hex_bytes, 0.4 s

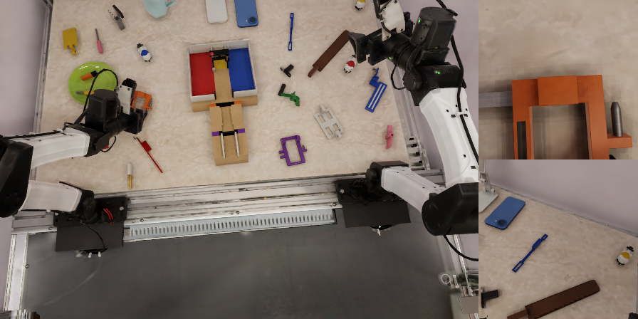R 306 651 516, -34 44 83, 89 -14 44, 86. L -319 899 415, 20 74 65, 95 1 -31, 54. Camera 912, 0 96 28, 100 0 0

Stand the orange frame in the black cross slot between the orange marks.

8B262E8ECA5972581050792180874D8698528618DB
